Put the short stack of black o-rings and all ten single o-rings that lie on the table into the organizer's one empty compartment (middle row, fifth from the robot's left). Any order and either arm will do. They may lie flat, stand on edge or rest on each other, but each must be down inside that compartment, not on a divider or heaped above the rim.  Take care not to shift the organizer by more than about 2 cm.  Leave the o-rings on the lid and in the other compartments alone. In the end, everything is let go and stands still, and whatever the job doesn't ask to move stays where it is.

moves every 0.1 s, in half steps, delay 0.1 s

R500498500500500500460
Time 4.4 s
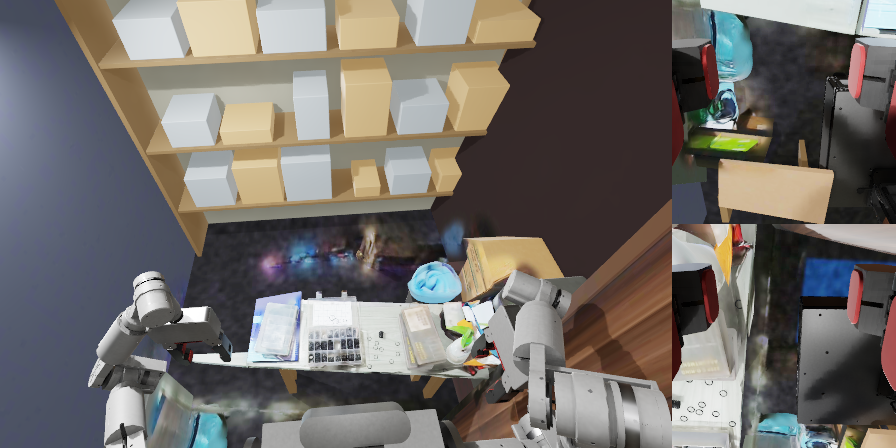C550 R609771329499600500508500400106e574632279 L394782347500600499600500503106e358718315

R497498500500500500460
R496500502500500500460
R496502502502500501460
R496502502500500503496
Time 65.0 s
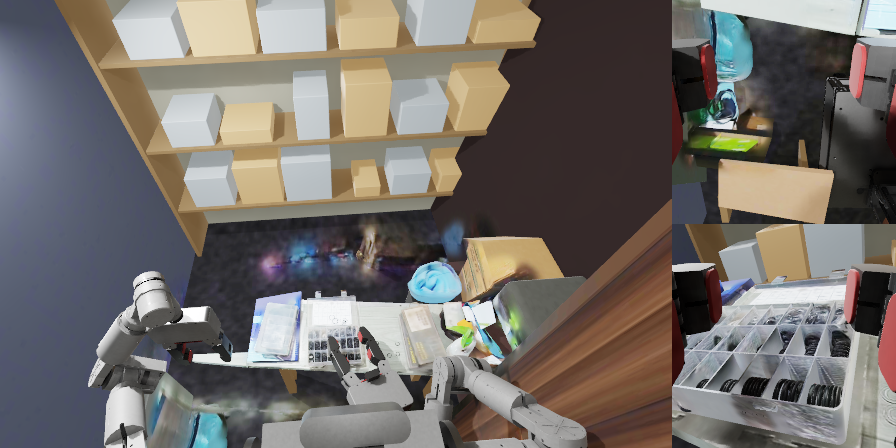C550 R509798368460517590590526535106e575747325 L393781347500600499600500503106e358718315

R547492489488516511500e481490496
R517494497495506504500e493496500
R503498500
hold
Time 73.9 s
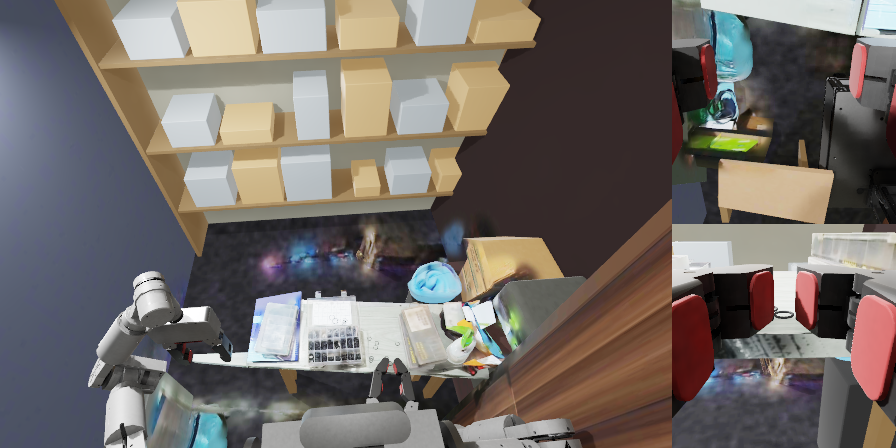C550 R545812353507503600600501493012e568768286 L393781347500600499600500503106e358718315

hold
hold
hold
R500492500
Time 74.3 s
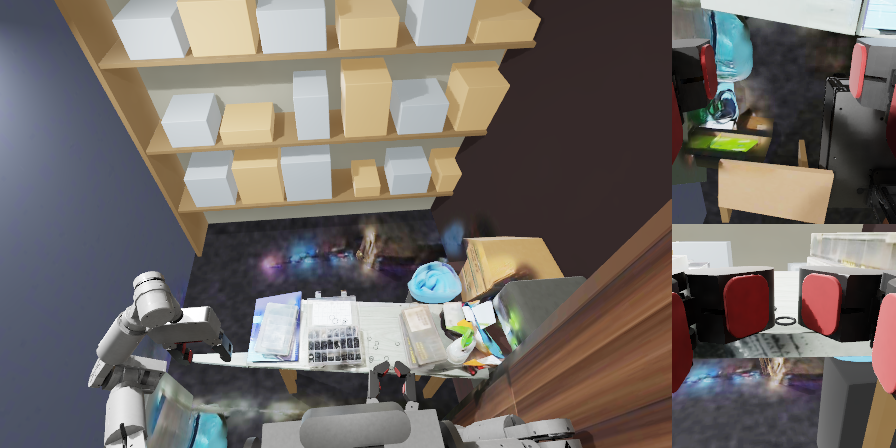C550 R545812353508503600600501492002e569768286 L393781347500600499600500503106e358718315

R500482500504500501500
R500474500508500499500
R500472500508500499500
R500470500508500499500
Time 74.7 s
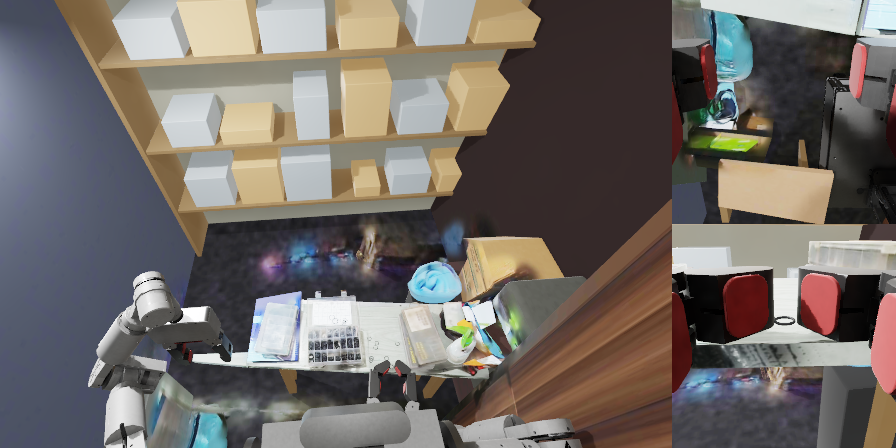C550 R546810352508500600600502492002e569768286 L393781347500600499600500503106e358718315

R500470500508500499500e510508497
R500472500508500499500e512508496
R498470499509500501500
R500482500
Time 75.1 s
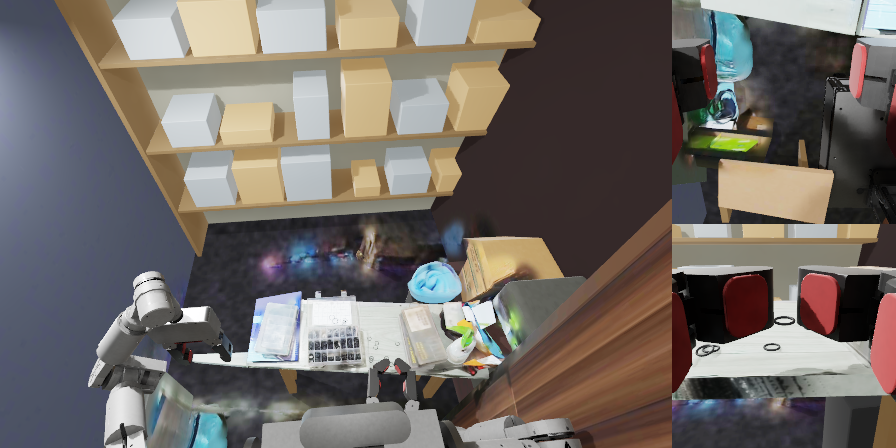C550 R545803352508494600600502493002e570769285 L393781347500600499600500503106e358718315

R500494500
hold
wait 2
R488498506500496500500e500498507
R458496524499486504500e498490528
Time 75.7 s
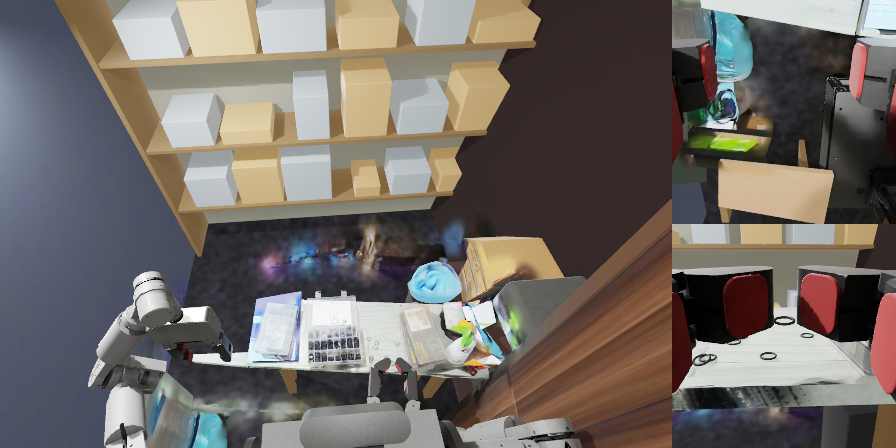C550 R545802352507493599600502493002e569768288 L393781347500600499600500503106e358718315

R420496541498474510500e492480550
R388488555499462512500e488466572
R370484553496456509500e486454583
R362482547495450504500e486440590
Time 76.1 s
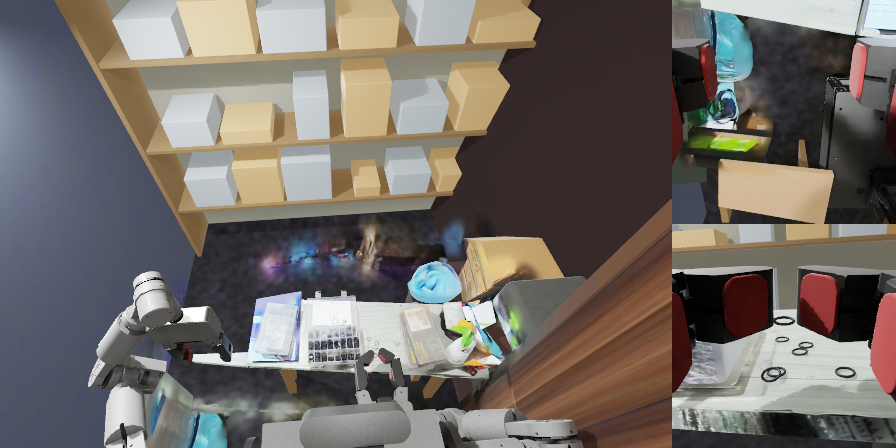C550 R524801362483495598598509518002e568762299 L393781347500600499600500503106e358718315

R373482535496450499500e485432587
R393490523496452492500e486426578
R422498514496460488500e488428565
R447504509497468483500e489434554
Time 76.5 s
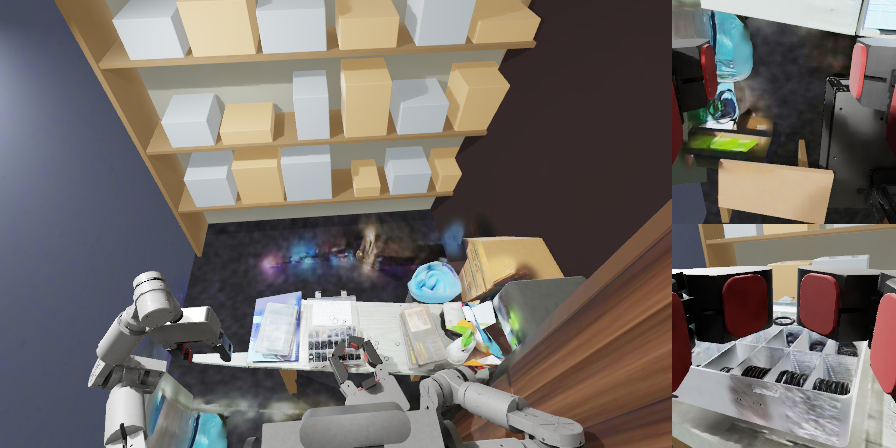C550 R501799367450500587587506550002e565749315 L393781347500600499600500503106e358718315

R469506505498476486500e492446539
R488502504499486492500e497466522
R497500505501496496500e499486509
R499500502
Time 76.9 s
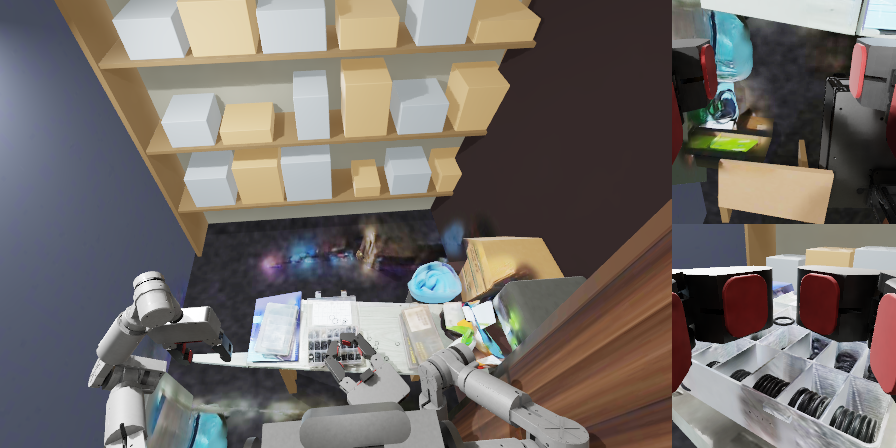C550 R497800368441505580580501559002e564741321 L393781347500600499600500503106e358718315

hold
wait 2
R497504500
R496508502
R496508502e523512509
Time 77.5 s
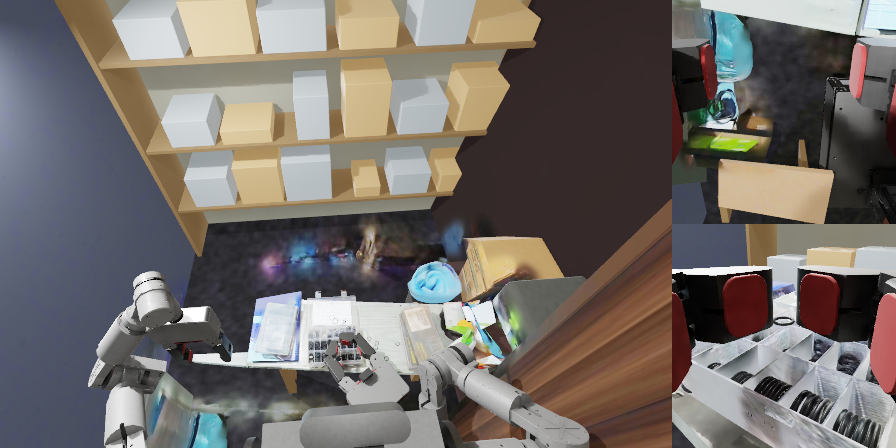C550 R496800368441505580580501559002e564741321 L393781347500600499600500503106e358718315

R496508502e531516515
R496508502
R499506502
R500504500
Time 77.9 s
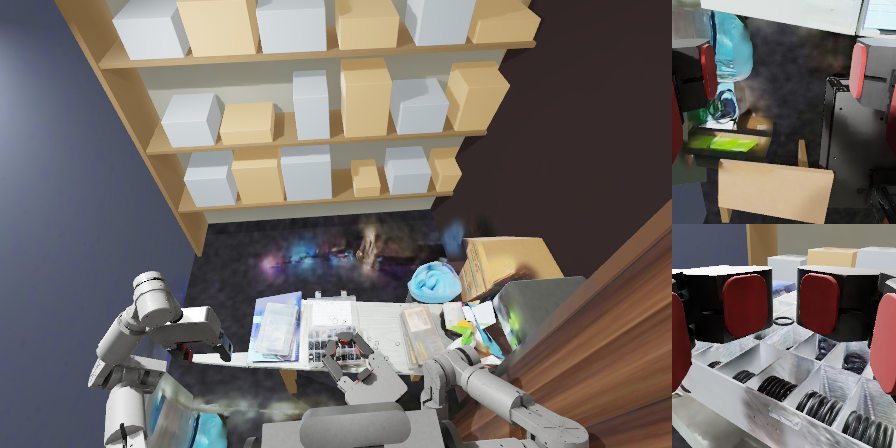C550 R495801369440505580580500560002e568743323 L393781347500600499600500503106e358718315

R500504500e529514511
R500502500500500500535e537516514
R500498500499500502535
R502500501500500500506
